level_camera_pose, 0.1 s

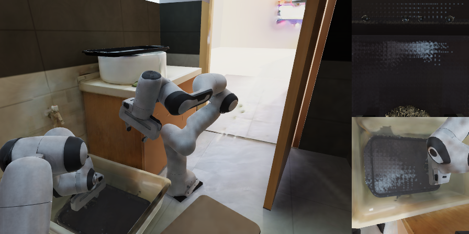R -171 406 800, -30 94 17, -81 -34 48, 78. L -450 836 840, 1 100 0, 44 0 90, 51. Camera 864, 0 38 93, 100 0 0
R457601450470594517419466548078 L388709460501600500544500590051

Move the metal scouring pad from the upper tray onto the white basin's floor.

L388708459501600500544500590053
